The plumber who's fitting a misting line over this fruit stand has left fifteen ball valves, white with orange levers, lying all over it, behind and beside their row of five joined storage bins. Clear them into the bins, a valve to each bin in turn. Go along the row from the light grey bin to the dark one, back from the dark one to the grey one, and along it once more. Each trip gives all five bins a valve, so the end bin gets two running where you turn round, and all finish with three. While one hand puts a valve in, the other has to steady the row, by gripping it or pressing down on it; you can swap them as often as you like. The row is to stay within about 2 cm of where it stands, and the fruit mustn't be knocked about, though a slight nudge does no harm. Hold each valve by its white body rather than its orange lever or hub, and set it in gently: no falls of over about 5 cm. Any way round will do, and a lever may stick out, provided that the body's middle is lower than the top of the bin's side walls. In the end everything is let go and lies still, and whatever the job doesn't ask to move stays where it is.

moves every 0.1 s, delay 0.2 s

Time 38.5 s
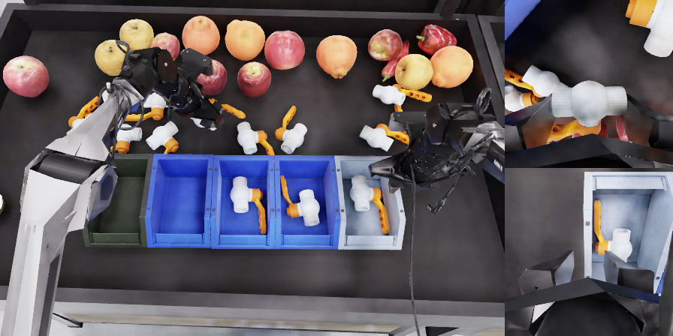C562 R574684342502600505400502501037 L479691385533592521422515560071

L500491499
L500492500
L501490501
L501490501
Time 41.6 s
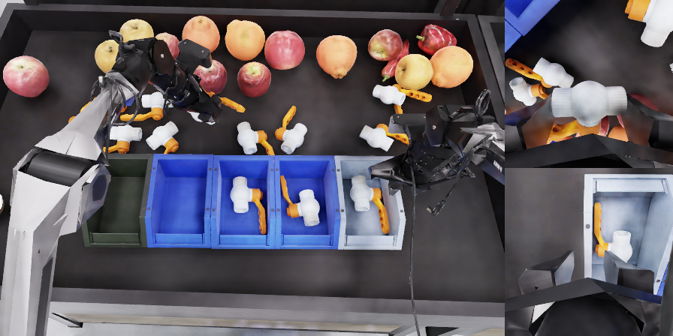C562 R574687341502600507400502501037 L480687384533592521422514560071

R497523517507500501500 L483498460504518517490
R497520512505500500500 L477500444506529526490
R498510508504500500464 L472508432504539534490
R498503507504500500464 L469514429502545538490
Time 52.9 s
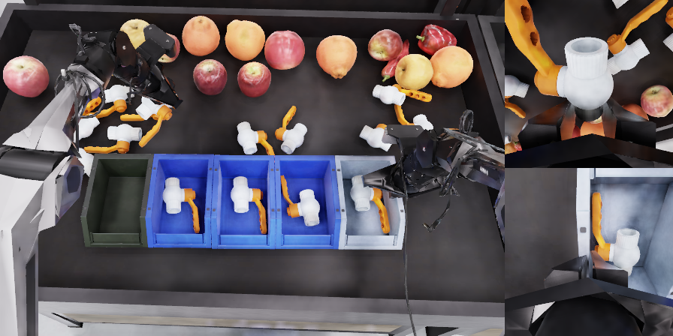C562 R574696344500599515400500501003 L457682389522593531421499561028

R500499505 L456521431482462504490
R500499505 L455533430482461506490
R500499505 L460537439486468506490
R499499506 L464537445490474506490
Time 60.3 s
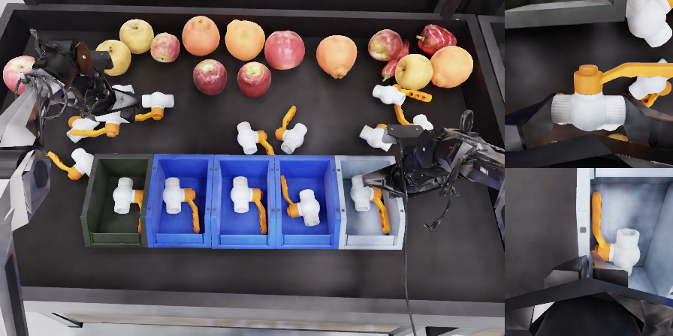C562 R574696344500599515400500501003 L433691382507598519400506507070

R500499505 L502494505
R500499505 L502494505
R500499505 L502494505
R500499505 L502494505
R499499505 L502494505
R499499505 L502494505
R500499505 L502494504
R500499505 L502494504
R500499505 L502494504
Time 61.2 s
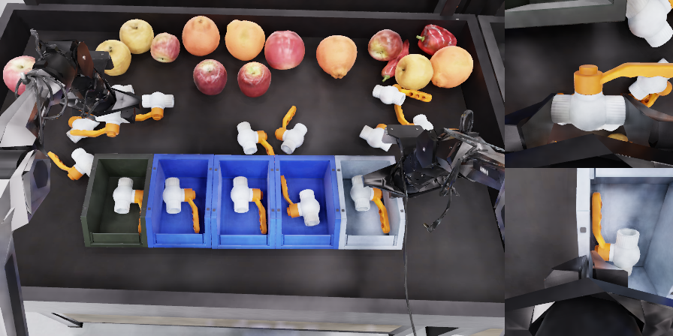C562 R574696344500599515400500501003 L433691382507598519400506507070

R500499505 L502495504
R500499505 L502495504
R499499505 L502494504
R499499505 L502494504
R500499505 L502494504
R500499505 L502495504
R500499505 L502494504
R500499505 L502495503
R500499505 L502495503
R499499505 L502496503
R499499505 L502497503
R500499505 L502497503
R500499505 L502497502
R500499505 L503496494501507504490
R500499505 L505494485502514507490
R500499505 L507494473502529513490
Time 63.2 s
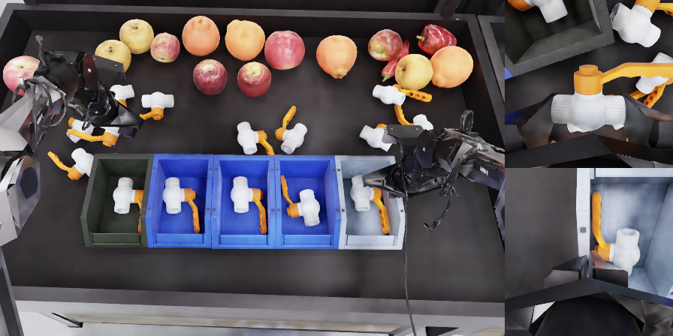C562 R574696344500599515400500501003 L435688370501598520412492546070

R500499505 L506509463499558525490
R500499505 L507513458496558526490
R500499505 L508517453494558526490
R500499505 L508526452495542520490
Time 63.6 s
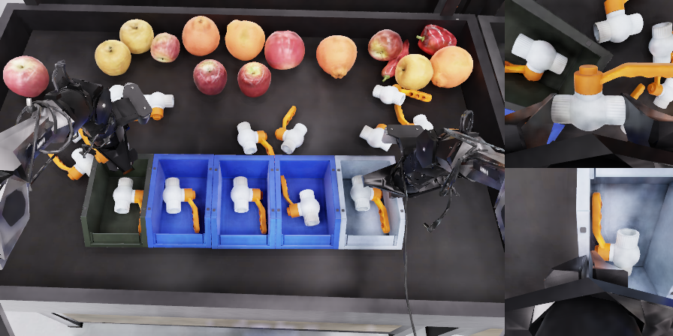C562 R574696344500599515400500501003 L437688357491597522462477589070

R499499505 L508533453496527513490
R499499505 L504539470497513507490
R500499505 L500541484497505504490
R500499505 L498535494498502502490
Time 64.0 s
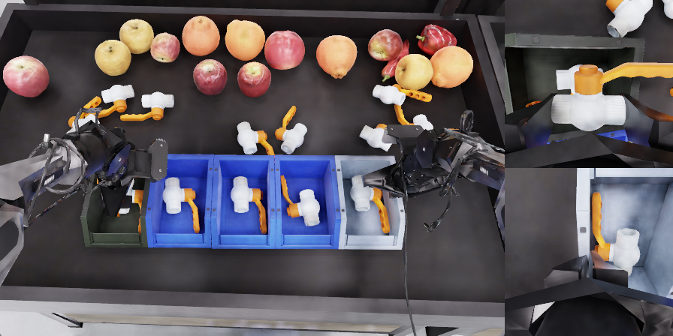C562 R574696344500599515400500501003 L440694342485596523502477597070

R500499505 L497533495497501502490
R499499505 L496527492495501502514
R500499505 L495523490494500503510
R500499505 L494519489494500503506
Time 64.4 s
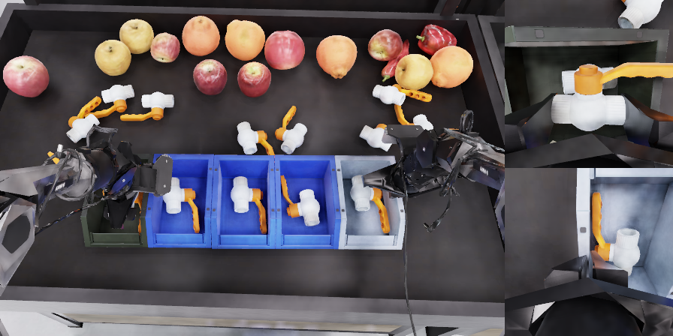C562 R574696344500599515400500501003 L440700343485596525503475597073

R500499505 L494517490495500503500
R499499505 L496508487495500503500
R500499505 L497499484494500503500
R500499505 L499482495495499503500
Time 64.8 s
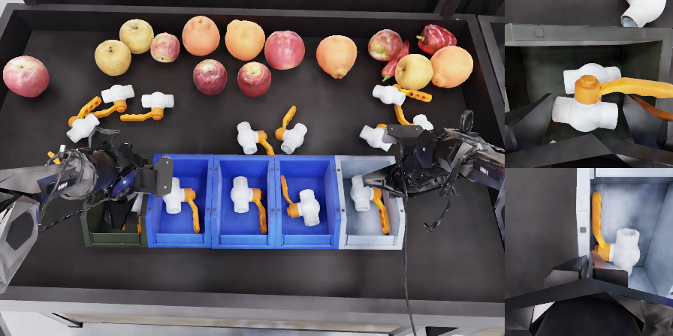C562 R574696344500599515400500501003 L440700342485596525502475597080

R500499505 L500469507496498503500
R499499505 L501469533502484496506
R499499505 L502474553508471489506
R500499505 L502485562513459482500
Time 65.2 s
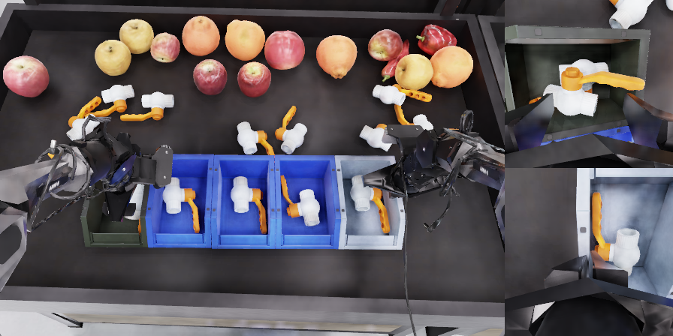C562 R574696344500599515400500501003 L442689347485595526498474596083

R500499505 L501496563515453478500
R500499505 L501504560515452475500
R500499505 L503506561516452472500
R500499505 L504508564517453469500
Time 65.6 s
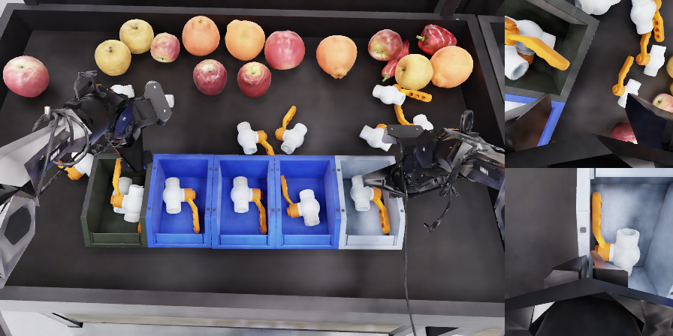C562 R574696344500599515400500501003 L444682368491592538447463576086

R500499505 L505509566517454467500
R499499505 L505512569517457467500
R499499505 L505515570516460468500
R500499505 L503514557513471476500
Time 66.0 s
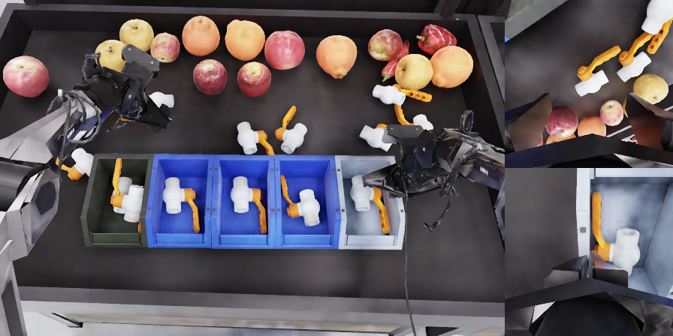C562 R574696344500599515400500501003 L447685389497586551407479529086

R500499505 L501512543509481483500
R500499505 L500505527506491492500
R500499505 L499498517505497496500
R500499505 L499495509504499499500
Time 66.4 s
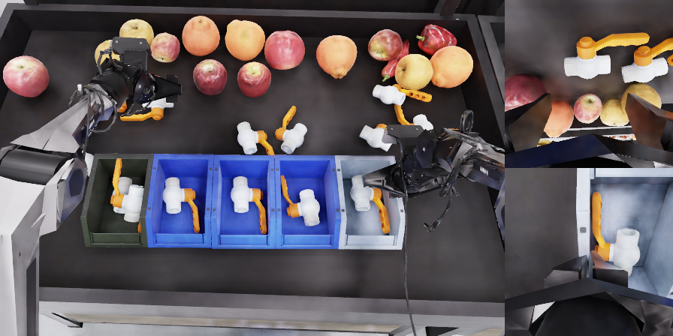C562 R574696344500599515400500501003 L449692403499582557400499500086

R500499505 L498495507504500500500
R499499505 L498495507504500500500
R499499505 L498495507503500500500
R500499505 L498495507504500500500
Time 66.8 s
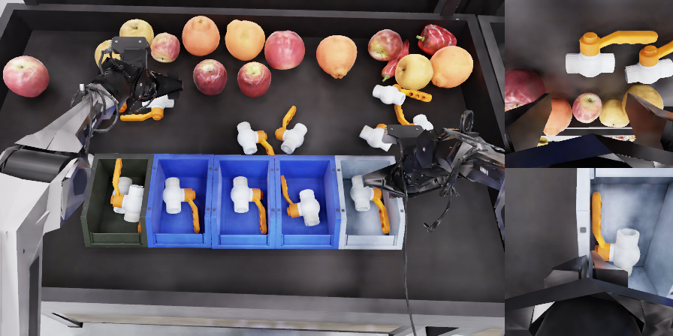C562 R574696345500599515400500501003 L449692403500582557400500499086

R500499505 L498494507504500501500
R500499505 L498495507503500501500
R500499505 L498495507503501501500
R500499505 L498495507503501501500
R499499505 L498495506503501501500
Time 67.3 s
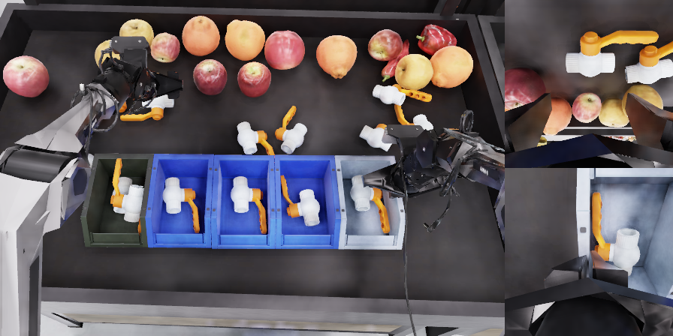C562 R574696345500599515400500501003 L449691404500582558400500499086

R499499505 L498496506503501501500
R500499505 L498496506503501501500
R500499505 L498496506503501501500
R500499505 L497496506503501501500
R500499505 L497496506503501501500
R500499505 L498496506503500501500
R500499505 L499496506503500501500
R499499505 L499496505503501501500
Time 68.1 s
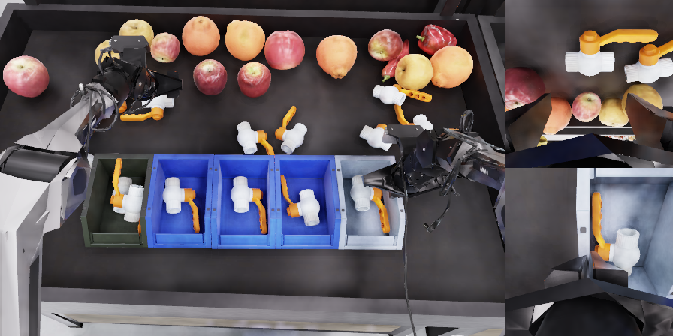C562 R574696345500599515400500501003 L449691404500582558400500499086

R499499505 L499496505503501501500
R500499505 L499496505503501501500
R500499505 L499496505503501501500
R500499505 L499496505503501501500
R500499505 L499496505503501501500
R500499505 L499507505
R500499505 L499517504502500500500
R499499505 L499532506
R499499505 L497544508502499499500
R500499505 L496541512
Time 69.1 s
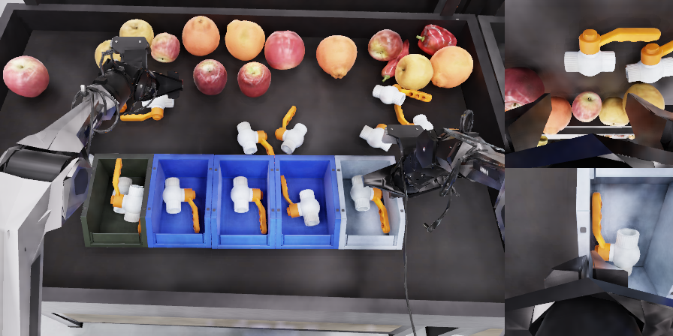C562 R574696345500599515400500501003 L449695405500581559400500499086

R500499505 L496531517502500500500
R500499505 L498516519
R500499505 L499506517
R500499505 L500501510502500500469
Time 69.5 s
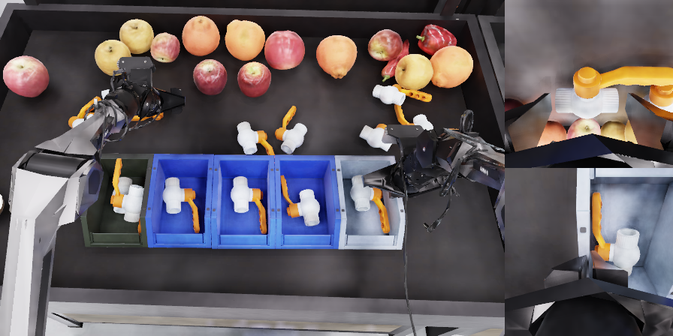C562 R574696345500599515400500501003 L448710408499581558400500498086

R499499505 L499498505501500500469
R499499505 L499497503501500500483
R500499505 L499497503501500500486
R500499505 L499480505503500500486
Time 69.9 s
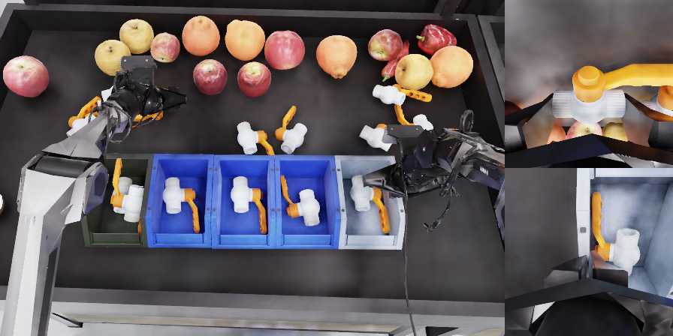C562 R574696345500599515400500501003 L448711410500581559400501498070

R500499505 L499463507505500500486
R500499505 L501445502504500500490
R500499505 L503430498504501500490
R500499505 L504436494504501500490
R499499505 L506449491503501500490
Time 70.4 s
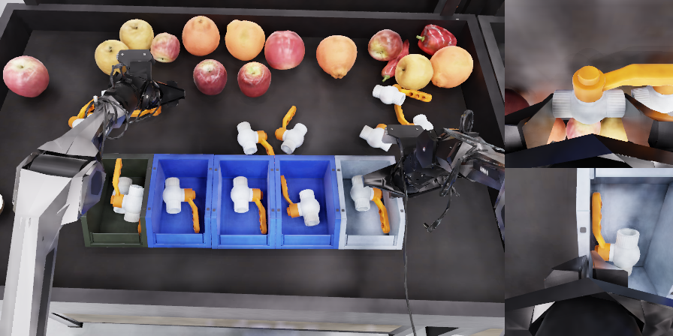C562 R574696345500599515400500501003 L448700409499580559400500498070

R499499505 L506470494
R500499505 L505484497
R500499505 L504491499
R500499505 L503491500
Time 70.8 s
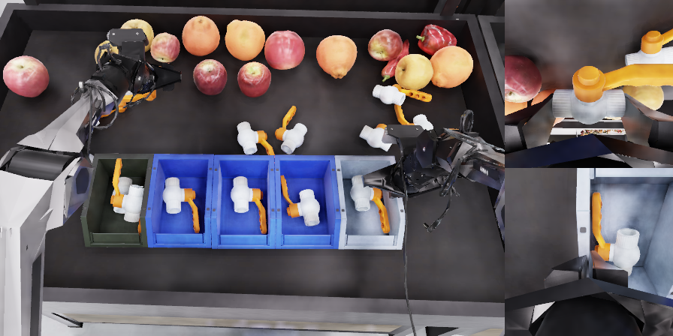C562 R574696345500599515400500501003 L448690408499580560400501498070

R500499505 L503490502
R500499505 L503488503
R499499505 L503488503503501500490
R499499505 L503488503503501500490
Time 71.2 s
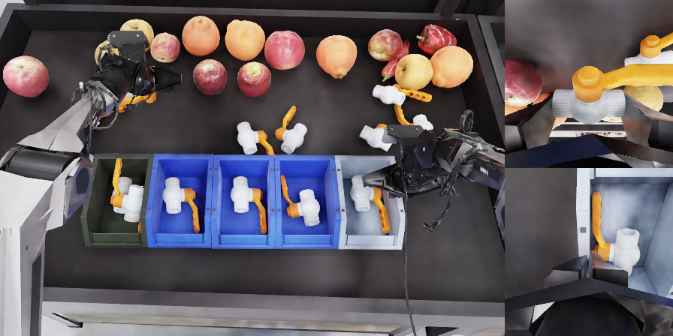C562 R574696345500599515400500501003 L448690407499580559400501498070

R500499505 L503487503503501500490
R500499505 L503488503503501500490
R500499505 L503488503
R500499505 L503488503503501500490
R500499505 L503488503503501500490
R500499505 L503488503503501500490
R499499505 L503489503
R500499505 L503492502
R500499505 L502496502
R500499505 L502497501
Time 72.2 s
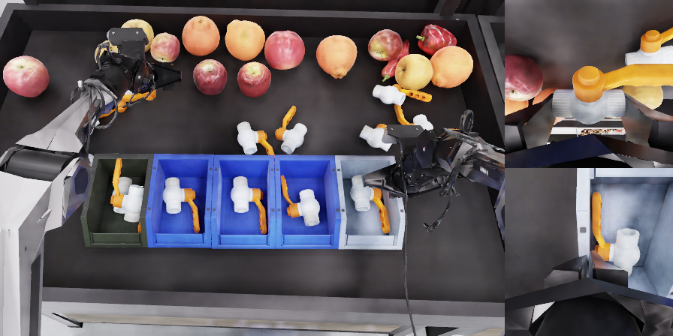C562 R574696345500599515400500501003 L449688407499580561400501498070

R499499505 L501498501
R500499505 L501498501
R500499505 L501498501
R500499505 L501498502
R499499505 L501498502
R500499505 L501498502
R500499505 L501498502
R500499505 L505497492500504503490
R500499505 L510497482498508506490
R500499505 L517498461494520516490
R499499505 L522499445491530524490
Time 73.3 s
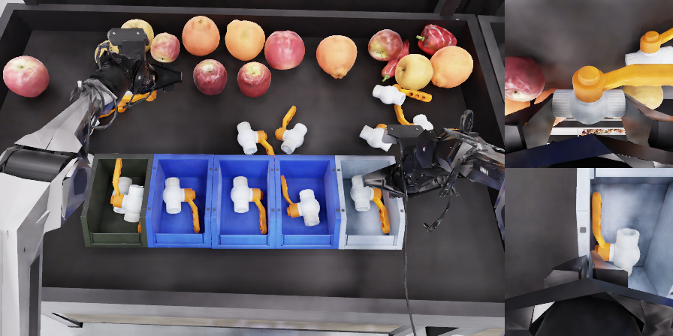C562 R574696345500599515400500501003 L450688404500581559400499501070

R499499505 L523501437488540531490
R500499505 L522504436486546533490
R500499505 L519510436484549533490
R500499505 L515516434481550532490
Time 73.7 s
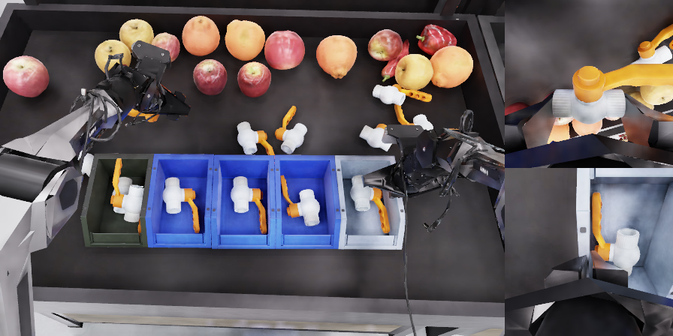C562 R574696345500599515400500501003 L457685385499587550413475542070

R500499505 L514520432480551531490
R500499505 L514523429479551529490
R500499505 L515527423478550526490
R499499505 L516531417478549525490
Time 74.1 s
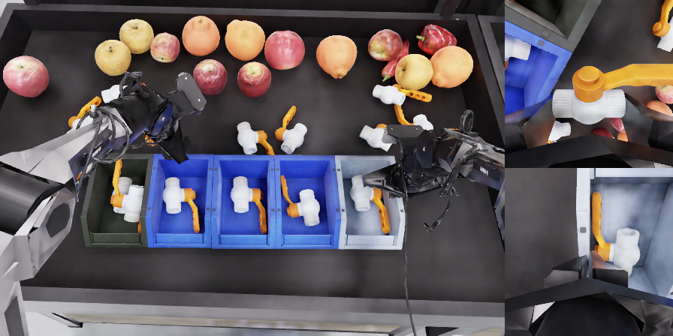C562 R574696345500599515400500501003 L463686364496593537463464586070

R499499505 L511542428483534519490
R500499505 L506552441487520513490
R500499505 L498554464492507508490
R500499505 L493551481494502506490
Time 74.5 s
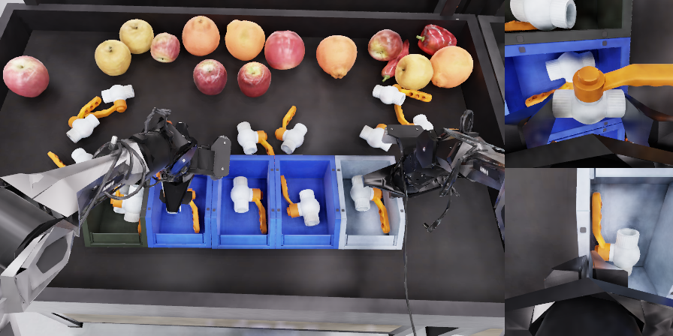C562 R574696345500599515400500501003 L469692343493596526511475596070

R500499505 L490545488494499505490
R500499505 L488540488494498506490
R500499505 L486533486493498506514
R500499505 L485529484492497507510
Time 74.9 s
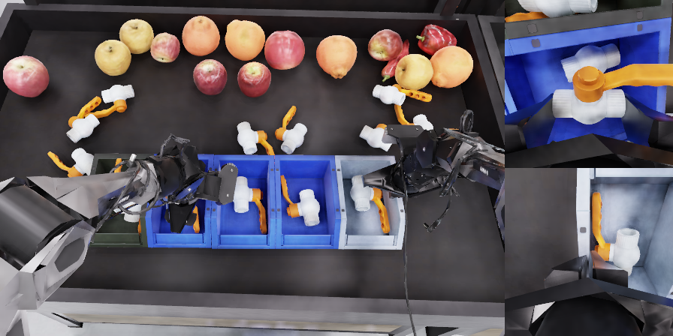C562 R574696345500599515400500501003 L471701341494596527514474596070

R499499505 L486526484492498507506
R499499505 L486525484492497507500
R500499505 L486514480491498507500
R500499505 L487503477491498507500
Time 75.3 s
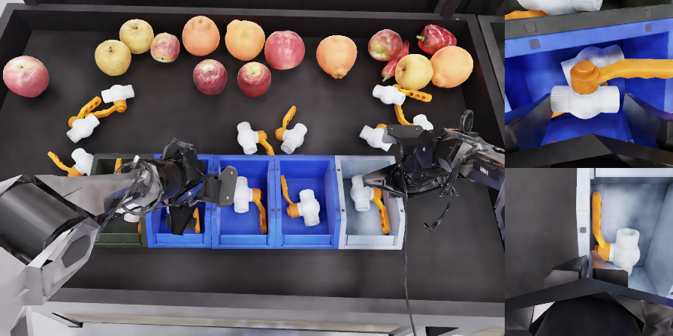C562 R574696345500599515400500501003 L470702341493596527514474596080

R500499505 L473485477490492504500
R500499505 L460471479490485502500
R500499505503500500535 L447475483489466496460
R499499505503500500535 L440484487488450491460
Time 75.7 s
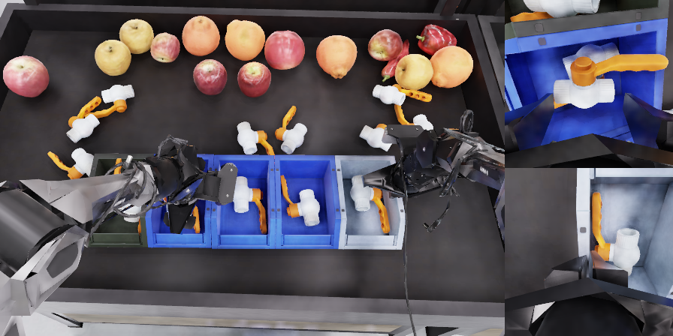C562 R574696345500599515400500501003 L469692340495596528510473596080

R500499503501500500523 L441497487487439487473
R500500499499500500505 L445502488487436486492
R500489496 L448507489486435486500
R499478494498500500500 L450509490486435486500
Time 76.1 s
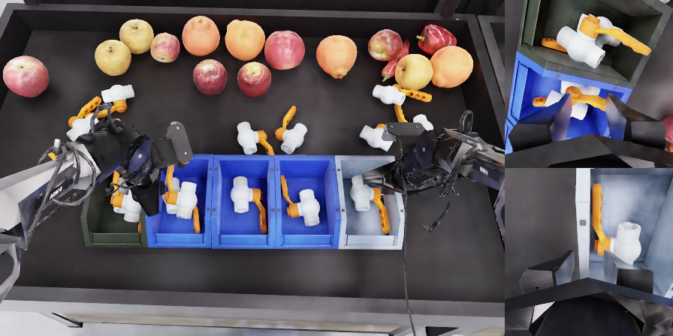C562 R574696346500598518400500501036 L451682340496598521450480585038

R495456499498502499500 L449515491486436487500
R490439506499504499500 L447521491485437487500
R478446523502511501500 L454525490486450490500
R468460534503516502500 L463529489486463492500
